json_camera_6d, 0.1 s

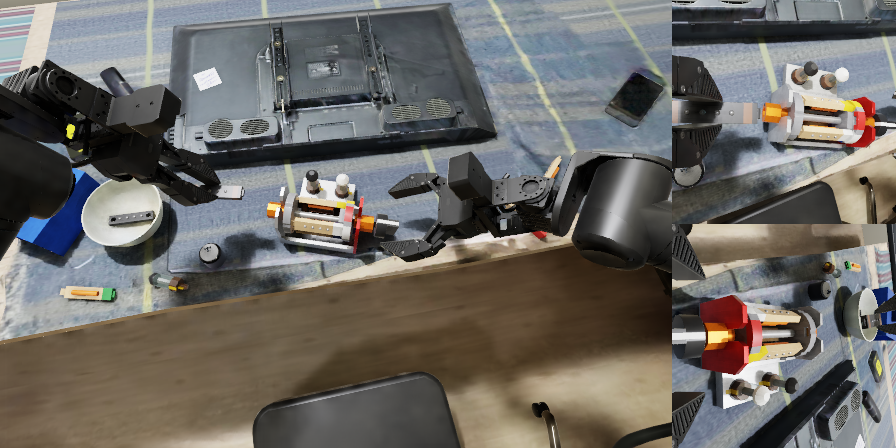R 87 -6 663, -75 12 65, 19 -90 39, 99. L -212 -59 603, 40 28 87, -6 96 -28, 21. Camera 691, 0 -39 -92
{"right": {"position": [0.087, -0.006, 0.663], "rotation": [-0.630, -0.418, -0.655, 0.188, -0.900, 0.393], "gripper": 0.099}, "left": {"position": [-0.212, -0.059, 0.603], "rotation": [0.914, -0.060, -0.402, -0.061, 0.957, -0.282], "gripper": 0.021}}

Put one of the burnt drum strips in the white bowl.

{"right": {"position": [0.144, -0.008, 0.662], "rotation": [-0.679, -0.490, -0.547, 0.301, -0.865, 0.402], "gripper": 0.079}, "left": {"position": [-0.275, -0.066, 0.603], "rotation": [0.929, -0.067, -0.365, -0.031, 0.966, -0.255], "gripper": 0.000}}
